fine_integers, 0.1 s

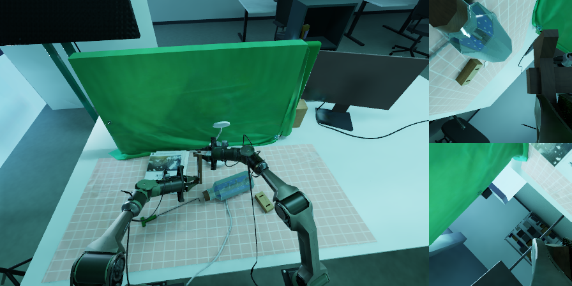R 483 71 257, 33 91 -25, -71 6 -70, 20. L 361 92 223, 37 -81 -45, 71 -6 70, 12. Camera -42 31 916, 66 -4 -75, -8 -100 -2
48277,7101,25742,-15609,9701,2942,1964,36071,9201,22252,17436,10693,-1453,1184

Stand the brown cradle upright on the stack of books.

48312,7078,25764,-15611,9682,2912,3584,36059,9229,22236,17436,10693,-1453,0
